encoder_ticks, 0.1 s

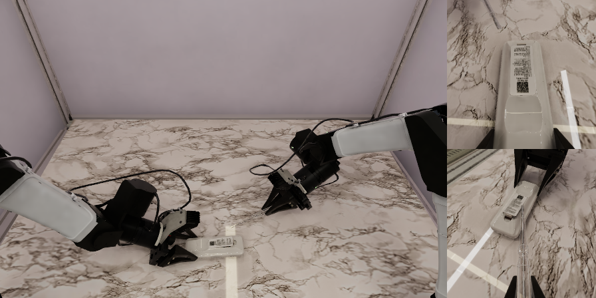R joints 27 119 76 -44 -59 -92, 276 -107 63, -34 78 -52, 89 45 9, 13. L joints -44 102 33 25 34 28, 205 74 14, 5 -82 -57, -100 -6 0, 51. Camera -167 13 628, 76 -2 -64, -1 -100 1
2352,3399,2912,1545,1381,1005,13,1543,3207,2426,2329,2433,2361,51

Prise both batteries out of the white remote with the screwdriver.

2349,3435,2914,1520,1407,1009,0,1543,3207,2426,2329,2433,2361,10
